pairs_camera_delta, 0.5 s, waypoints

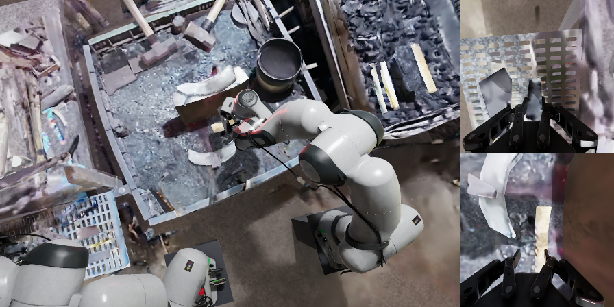R 39 -140 1296, -7 15 99, -35 -93 11, 59. L -790 353 1004, -6 21 98, -26 -95 19, 38. Camera 1304, 0 -18 -98

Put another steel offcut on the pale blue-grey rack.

R: position x=+48 y=-36 z=+6 rotation rx=+1.7 ry=-5.6 rz=+2.2 | L: position x=+0 y=+0 z=+0 grip=-37
